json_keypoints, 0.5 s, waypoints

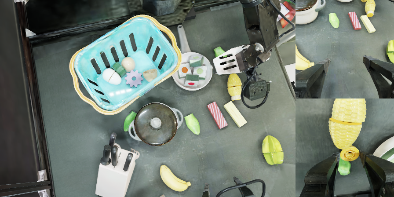R -129 -204 19, 8 -12 -99, 99 8 7, 33. L -6 102 80, -14 -80 -58, -97 0 23, 58. Camera 167 26 759, -7 -25 -97, -97 24 1
{"right": {"points": [-139.0, -189.5, 138.1, -155.3, -206.0, 17.5, -102.8, -201.8, 21.4]}, "left": {"points": [10.7, 198.9, 149.3, -44.1, 102.7, 88.9, 31.5, 102.3, 70.9]}}

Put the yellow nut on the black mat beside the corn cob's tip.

{"right": {"points": [-139.0, -189.5, 138.3, -162.7, -206.5, 17.1, -95.3, -201.2, 22.1]}, "left": {"points": [10.8, 198.9, 149.5, -44.1, 102.7, 89.1, 31.6, 102.2, 71.1]}}
